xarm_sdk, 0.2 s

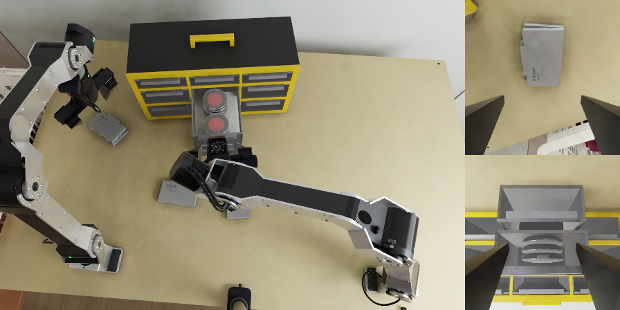R 262 77 120, 76 12 -64, -15 99 0, 77. L 350 407 112, 14 22 -97, -86 51 0, 84. Camera -45 22 794, 40 3 -92, 7 -100 0
right.set_servo_cartesian([262.3, 76.9, 119.7, 179.7, 50.5, -171.6])
right.set_gripper_position(745)
left.set_servo_cartesian([350.4, 406.7, 111.6, -179.8, 15.2, -120.8])
left.set_gripper_position(811)

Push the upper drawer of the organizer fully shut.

right.set_servo_cartesian([296.8, 81.8, 118.4, 179.0, 50.2, -172.8])
right.set_gripper_position(750)
left.set_servo_cartesian([347.4, 405.9, 87.4, -180.6, 14.7, -121.1])
left.set_gripper_position(822)
